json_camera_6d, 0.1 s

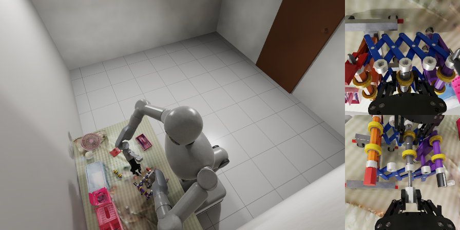R -268 463 1498, 45 88 14, -60 41 -69, 18. L -166 532 1448, -21 47 86, -61 62 -49, 29. Camera 1615, 0 -61 -79
{"right": {"position": [-0.268, 0.463, 1.498], "rotation": [0.665, -0.226, -0.712, -0.598, 0.410, -0.689], "gripper": 0.018}, "left": {"position": [-0.166, 0.532, 1.448], "rotation": [0.762, 0.628, -0.159, -0.613, 0.618, -0.493], "gripper": 0.029}}

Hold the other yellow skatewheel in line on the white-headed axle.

{"right": {"position": [-0.259, 0.469, 1.495], "rotation": [0.663, -0.228, -0.713, -0.599, 0.410, -0.688], "gripper": 0.005}, "left": {"position": [-0.165, 0.532, 1.448], "rotation": [0.762, 0.628, -0.157, -0.612, 0.619, -0.493], "gripper": 0.000}}
